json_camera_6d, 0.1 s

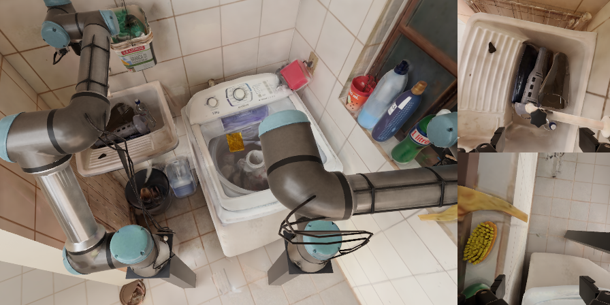R 632 75 815, 4 52 85, -88 42 -21, 88. L -550 -334 1098, 2 52 85, -53 -72 45, 87. Camera 962, -2 -52 -85
{"right": {"position": [0.632, 0.075, 0.815], "rotation": [0.467, 0.746, -0.475, -0.884, 0.416, -0.214], "gripper": 0.088}, "left": {"position": [-0.550, -0.334, 1.098], "rotation": [-0.845, 0.465, -0.265, -0.535, -0.715, 0.450], "gripper": 0.087}}

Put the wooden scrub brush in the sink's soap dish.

{"right": {"position": [0.725, 0.092, 0.893], "rotation": [0.222, 0.824, -0.521, -0.972, 0.230, -0.051], "gripper": 0.088}, "left": {"position": [-0.550, -0.333, 1.098], "rotation": [-0.845, 0.464, -0.265, -0.534, -0.715, 0.451], "gripper": 0.087}}
